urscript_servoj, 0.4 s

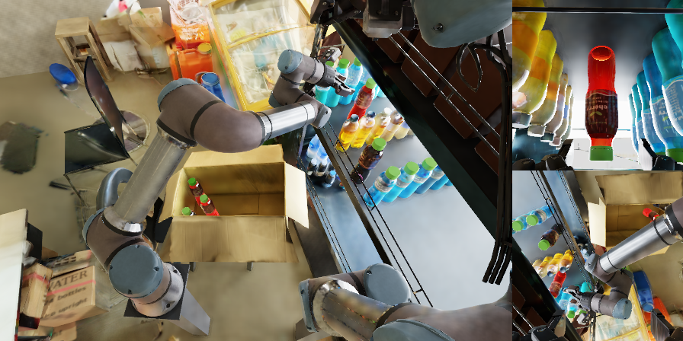R joints 103 -109 68 -77 -98 13, 334 -126 655, 50 -3 -86, 2 100 -2, 87. L joints 49 -39 63 -171 -115 18, 731 -297 236, 30 -82 -49, 94 33 2, 70. Camera -173 18 932, 57 1 -82, 6 -100 3
servoj([1.8054, -1.9064, 1.1783, -1.3419, -1.7076, 0.2185]) # right
rq_move(1) # right
servoj([0.8551, -0.6849, 1.0991, -2.9782, -2.0006, 0.3067]) # left
rq_move(52) # left

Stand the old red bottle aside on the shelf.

servoj([0.8335, -0.6194, 0.9795, -2.9303, -1.9816, 0.2925]) # left
